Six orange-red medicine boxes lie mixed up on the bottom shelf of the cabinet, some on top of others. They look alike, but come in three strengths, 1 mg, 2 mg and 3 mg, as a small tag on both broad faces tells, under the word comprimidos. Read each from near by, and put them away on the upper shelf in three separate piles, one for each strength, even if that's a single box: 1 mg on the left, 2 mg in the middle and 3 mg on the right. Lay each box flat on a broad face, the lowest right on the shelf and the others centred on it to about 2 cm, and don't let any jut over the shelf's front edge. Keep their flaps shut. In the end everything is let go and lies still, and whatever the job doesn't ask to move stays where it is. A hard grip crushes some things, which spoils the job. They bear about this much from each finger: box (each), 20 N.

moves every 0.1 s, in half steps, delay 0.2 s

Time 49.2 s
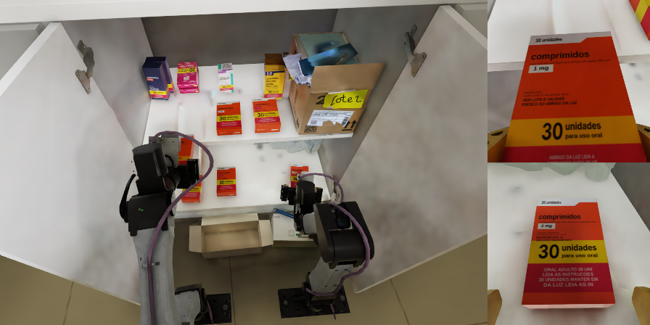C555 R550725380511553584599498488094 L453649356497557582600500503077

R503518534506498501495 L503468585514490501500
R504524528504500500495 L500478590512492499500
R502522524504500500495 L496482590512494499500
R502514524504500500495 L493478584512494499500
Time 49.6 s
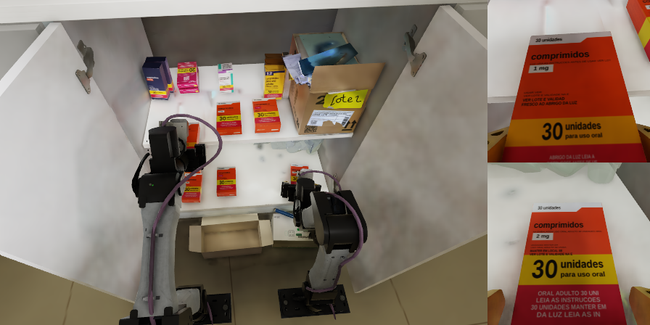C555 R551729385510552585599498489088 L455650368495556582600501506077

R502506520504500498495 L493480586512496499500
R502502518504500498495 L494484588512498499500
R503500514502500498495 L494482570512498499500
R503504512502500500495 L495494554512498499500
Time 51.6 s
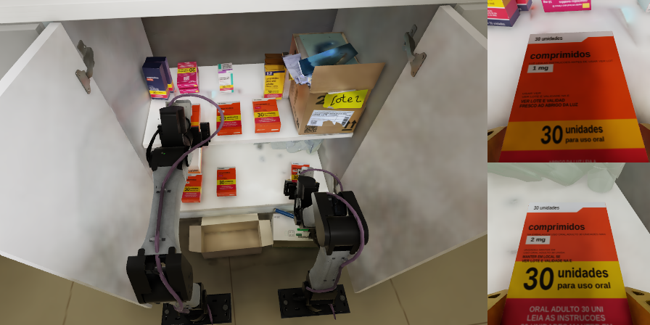C555 R551724385510549586599499489072 L453654391493551586600500508089

R472446431492498499500 L501472488
R480458448 L501472488
R484464448494504501500 L502466474
R483472442490504501500 L503466460
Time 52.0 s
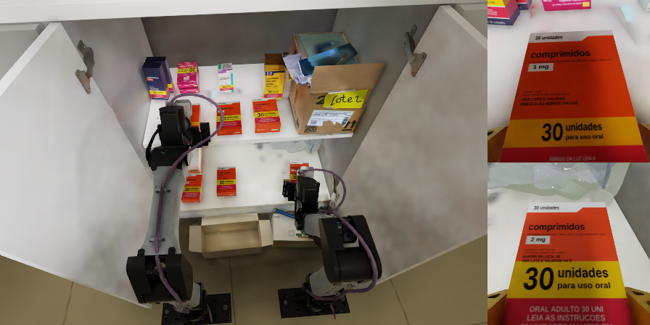C555 R547713379508547588600498492072 L454653390493552585600500508089

R476458434490504501500 L505462446
R484462448494504501500 L504456450
R486464451492506501500 L506456432506500501500
R486464449490506499500 L507468416
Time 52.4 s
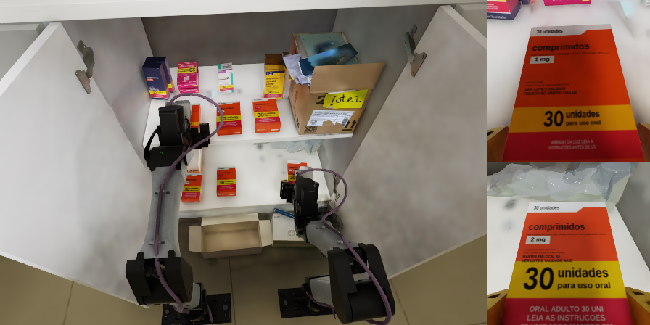C555 R543704373506547588600498494072 L454653387493554584600500508089

R477440444494504499500 L509482400
R485442461 L507484422
R485442461500506502500 L504496426502500500505
R484450456496506502500 L502514426500500500505
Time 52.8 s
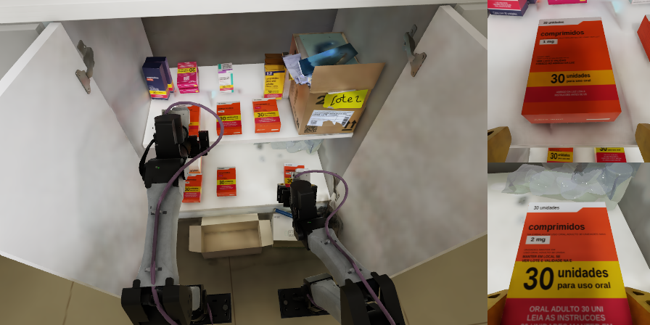C555 R539698366505549587600498496072 L455649376493553585600500508089

R474438448496504502500 L503532414
R485444463500506502500 L502510436
R485444465500508500500 L498518454
R481448464496508500500 L495540469
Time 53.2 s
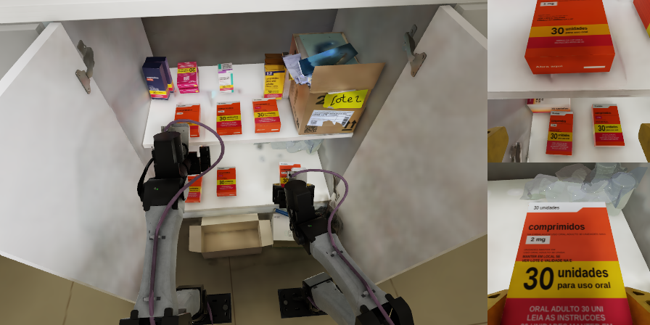C555 R534689361502550587600498498072 L455653366493554584600500508093

R467436459498506500500 L492570471
R483444470500508502500 L492540479506500501500
R484446475500510500500 L493526491512502501500
R480450474498510500500 L492522499518502502500
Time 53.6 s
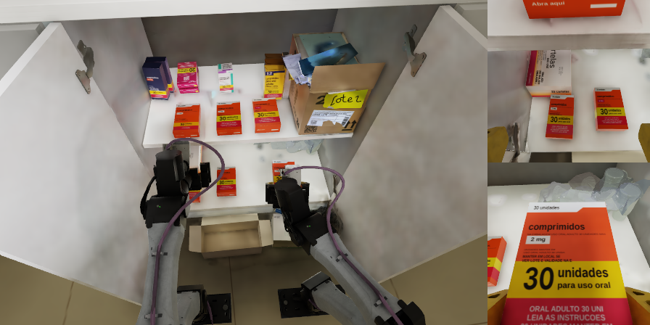C555 R527680357500550586600498501072 L455665359492558581600500509093

R462436475500506500500 L490544497516502501500
R478448480502506500500 L492528499512504503500
R481450482502510500500 L494522505514504503500
R477452484500510498500 L493522509518504504500
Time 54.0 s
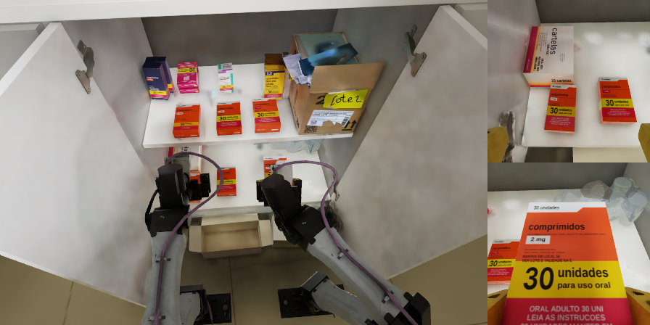C555 R519671355498551586600498503072 L453676358492558581599499511093

R457438484502506500500 L491546507516504503500
R475450488504506500500 L494528505512504503500
R481450486504508500500 L495522514516504505500
R477450486502508498500 L494522520518504506500
